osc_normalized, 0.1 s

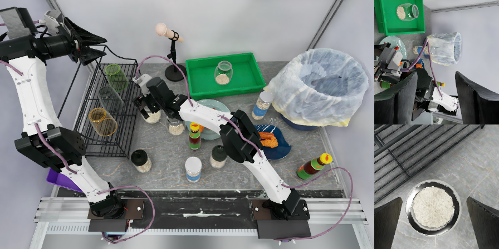R 423 211 109, 55 66 -50, 77 -64 1, 87. L 422 300 420, 67 -68 -30, 1 -39 92, 48. Camera -115 15 860, 50 3 -87, 1 -100 -3

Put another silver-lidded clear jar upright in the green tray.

[-0.001, 0.000, -0.019, 0.000, 0.000, 0.000, -1.00, 0.000, 0.000, 0.000, 0.000, 0.000, 0.000, -0.10]
